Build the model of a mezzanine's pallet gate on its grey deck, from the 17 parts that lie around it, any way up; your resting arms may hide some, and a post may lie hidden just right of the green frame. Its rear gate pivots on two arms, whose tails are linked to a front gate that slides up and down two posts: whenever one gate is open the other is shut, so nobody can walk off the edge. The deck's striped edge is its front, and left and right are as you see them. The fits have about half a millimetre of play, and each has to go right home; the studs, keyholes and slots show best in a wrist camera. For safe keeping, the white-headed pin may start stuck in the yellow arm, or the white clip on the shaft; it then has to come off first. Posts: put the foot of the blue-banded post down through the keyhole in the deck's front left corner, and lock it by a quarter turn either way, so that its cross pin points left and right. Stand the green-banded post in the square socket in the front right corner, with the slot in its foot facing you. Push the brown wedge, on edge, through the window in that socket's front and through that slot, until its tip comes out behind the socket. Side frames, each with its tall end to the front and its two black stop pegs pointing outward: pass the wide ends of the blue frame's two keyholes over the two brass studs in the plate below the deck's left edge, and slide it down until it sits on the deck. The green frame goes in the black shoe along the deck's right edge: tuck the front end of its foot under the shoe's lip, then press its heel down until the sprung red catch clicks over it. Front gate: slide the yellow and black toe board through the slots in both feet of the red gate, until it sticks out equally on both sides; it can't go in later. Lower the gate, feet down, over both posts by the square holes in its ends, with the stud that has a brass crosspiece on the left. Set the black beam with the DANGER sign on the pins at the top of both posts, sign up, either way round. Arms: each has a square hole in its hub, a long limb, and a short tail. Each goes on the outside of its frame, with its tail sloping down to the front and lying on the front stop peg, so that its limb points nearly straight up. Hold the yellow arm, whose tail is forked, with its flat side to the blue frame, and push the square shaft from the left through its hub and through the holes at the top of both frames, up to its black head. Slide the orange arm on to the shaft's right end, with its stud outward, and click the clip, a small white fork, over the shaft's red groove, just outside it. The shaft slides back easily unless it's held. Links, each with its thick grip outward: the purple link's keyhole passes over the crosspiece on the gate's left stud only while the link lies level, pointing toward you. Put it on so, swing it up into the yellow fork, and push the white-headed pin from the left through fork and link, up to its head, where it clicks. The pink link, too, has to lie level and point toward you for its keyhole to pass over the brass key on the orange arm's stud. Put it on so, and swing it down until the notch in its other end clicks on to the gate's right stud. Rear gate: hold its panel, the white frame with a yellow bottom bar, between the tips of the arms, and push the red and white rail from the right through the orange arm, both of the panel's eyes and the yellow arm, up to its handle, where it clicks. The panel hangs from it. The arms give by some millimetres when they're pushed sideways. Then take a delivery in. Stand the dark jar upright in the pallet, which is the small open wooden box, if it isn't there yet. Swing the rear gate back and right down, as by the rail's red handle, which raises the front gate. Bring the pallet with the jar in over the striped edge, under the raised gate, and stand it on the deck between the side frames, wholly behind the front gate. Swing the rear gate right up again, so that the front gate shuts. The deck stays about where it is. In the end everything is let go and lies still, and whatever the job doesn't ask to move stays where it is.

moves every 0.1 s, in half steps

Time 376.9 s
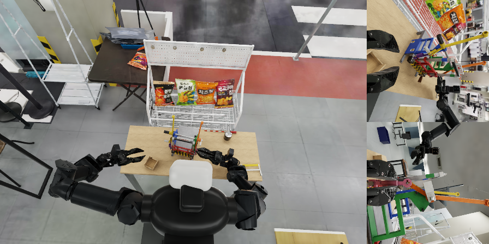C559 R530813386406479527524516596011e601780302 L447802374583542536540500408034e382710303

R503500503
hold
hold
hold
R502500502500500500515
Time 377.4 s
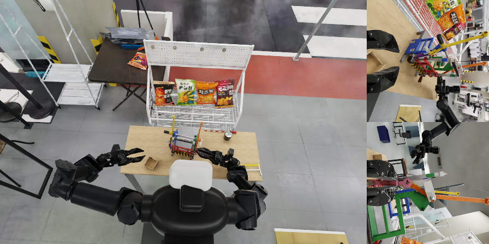C559 R530813386406479527524516596011e601780302 L447802374583542536540500408034e382710303

R502500502500500500515
R502500502500500500513
R502500502500500500506
hold
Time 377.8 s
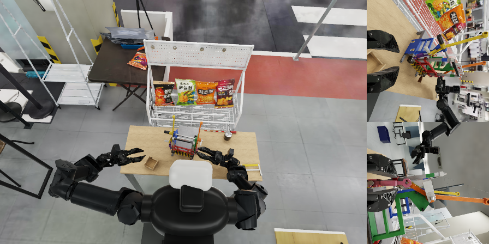C559 R530813386406479527524516596024e601780302 L447802374583542536540500408034e382710303

hold
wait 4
R513502495
R525506492
R550514486
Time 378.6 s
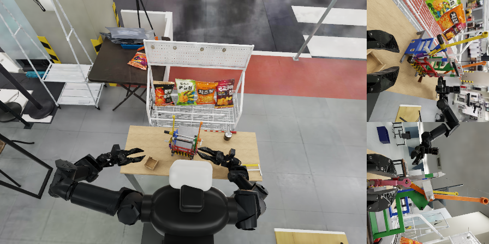C559 R532812386406478527524516596024e601779302 L447802374583542536540500408034e382710303

R565518479
R569520505494506485500
R562518531490510474500
R548506530493506477500
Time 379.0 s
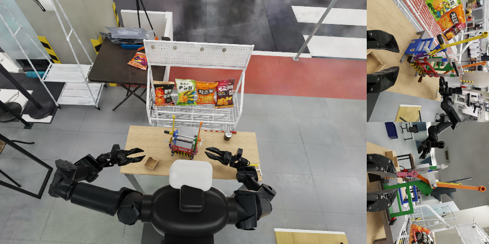C559 R546816387406488532530517594024e609776300 L447802374583542536540500408034e382710303

R541504528495504479500
R547508534492506475500
R546504531493506477500
R544504531495506477500
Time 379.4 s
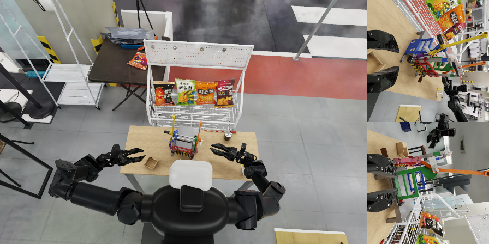C559 R555817394407505537537517591024e618768301 L447802374583542536540500408034e382710303

R548510532492508473500
R546504531493506479500
R544502531493506479500
R547510536492508473500
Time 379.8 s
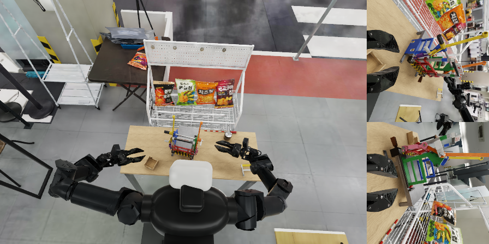C559 R566820402413525542546515587024e624760302 L447802374583542536540500408034e382710303

R546504532495506477500
R544502533493506479500
R551510535490508474500
R546502532495506477500
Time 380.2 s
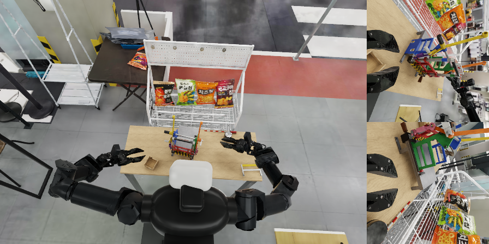C559 R576821409421542544553512584024e628754305 L447802374583542536540500408034e382710303

R545500535495506479500
R552510537492508473500
R547504534495506477500
R547500534495506479500
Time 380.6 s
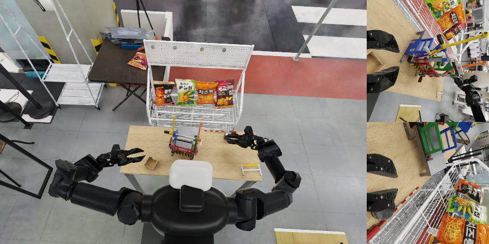C559 R584822416430555546558507581024e629750308 L447802374583542536540500408034e382710303

R548508532491508477500
R543504533493508479500
R523500521497504488500
R510512516498502492500
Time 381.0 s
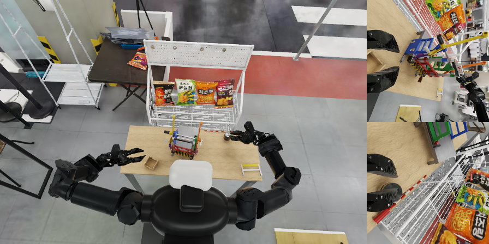C559 R593824422440566546563502578024e628748312 L447802374583542536540500408034e382710303

R507524515498502492500
R501524514499500494500
R505520511497502495500
R504516509
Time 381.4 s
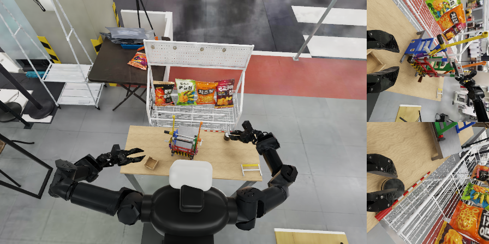C559 R593828424443569545564501577024e625749316 L447802374583542536540500408034e382710303

R504514509499500496500
R504516507
R502512508499500496500
R504514507
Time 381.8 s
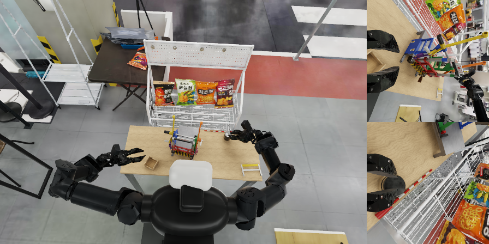C559 R594830426445570545564501577024e623750318 L447802374583542536540500408034e382710303

R503508503
R502504500
hold
hold
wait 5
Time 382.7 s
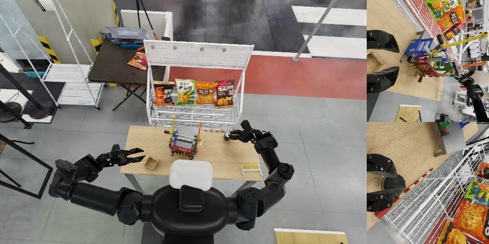C559 R594831427445570545564500577024e622750319 L447802374583542536540500408034e382710303

R502500500500502498540
R500500500500502498540
R498500498500500500540
R498502498500500502526
